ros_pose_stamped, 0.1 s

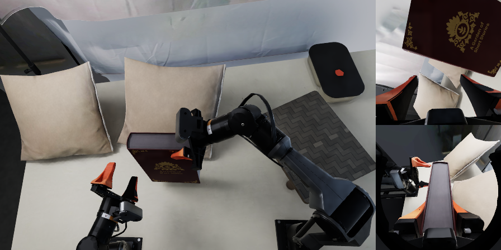R 249 58 312, 2 75 -66, 99 -10 -8, 52. L 209 227 235, 95 -29 -10, -20 -35 -91, 100. Camera 3 6 965, 42 2 -91, -9 -99 -7
right_pose: {position: {x: 0.2492, y: 0.0577, z: 0.3120}, orientation: {x: -0.685, y: -0.601, z: -0.279, w: 0.301}}
right_gripper: {position: 0.0520}
left_pose: {position: {x: 0.2090, y: 0.2271, z: 0.2346}, orientation: {x: -0.552, y: 0.495, z: -0.609, w: 0.282}}
left_gripper: {position: 0.0996}

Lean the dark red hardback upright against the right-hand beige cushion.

right_pose: {position: {x: 0.2762, y: 0.0796, z: 0.2992}, orientation: {x: -0.726, y: -0.548, z: -0.251, w: 0.332}}
right_gripper: {position: 0.0115}
left_pose: {position: {x: 0.2087, y: 0.2361, z: 0.2454}, orientation: {x: -0.546, y: 0.482, z: -0.611, w: 0.311}}
left_gripper: {position: 0.0998}
